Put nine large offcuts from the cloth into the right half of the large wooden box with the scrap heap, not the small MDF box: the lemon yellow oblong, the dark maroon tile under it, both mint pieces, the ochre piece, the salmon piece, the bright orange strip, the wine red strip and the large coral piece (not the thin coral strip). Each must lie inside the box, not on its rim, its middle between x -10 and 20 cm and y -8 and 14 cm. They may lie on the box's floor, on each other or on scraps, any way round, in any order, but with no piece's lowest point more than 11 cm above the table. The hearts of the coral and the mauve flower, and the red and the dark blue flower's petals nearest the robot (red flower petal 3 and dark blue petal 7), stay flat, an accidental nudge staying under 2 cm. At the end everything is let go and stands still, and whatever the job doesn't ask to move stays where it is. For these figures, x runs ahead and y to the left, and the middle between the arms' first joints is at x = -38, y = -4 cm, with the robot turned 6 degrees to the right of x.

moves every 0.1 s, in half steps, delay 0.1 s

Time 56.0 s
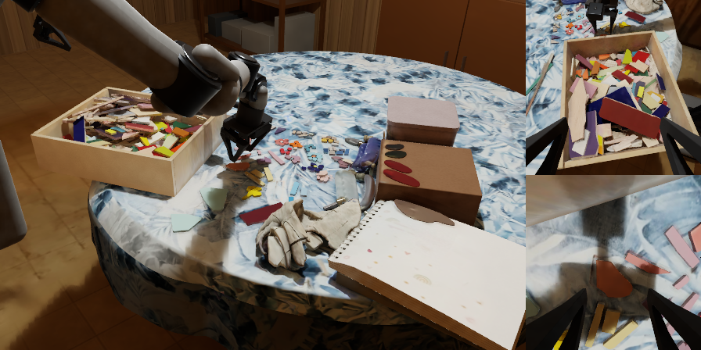C532 R488645499480597513558501581057e473564411 L399591533570561464454500411089e320513490

R500510502
R500510502
R498506502
hold
R500498504
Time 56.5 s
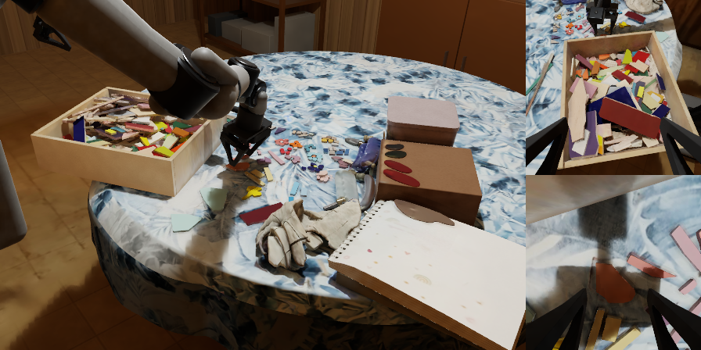C532 R488647499480597513558501581057e472565411 L399591533570561464454500411089e320513490

R500498504
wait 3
R502502498
R504508496
R504512494
R503514492
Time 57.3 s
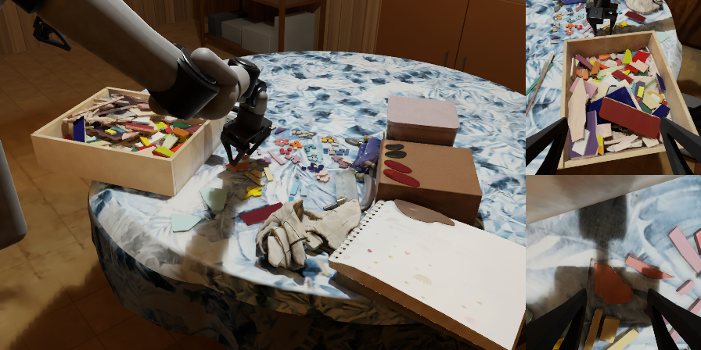C532 R489648499481597514558500581057e472566411 L399591533570561464454500411089e320513490

R502512494
R504508494
R502508496
R500508498
R502508498
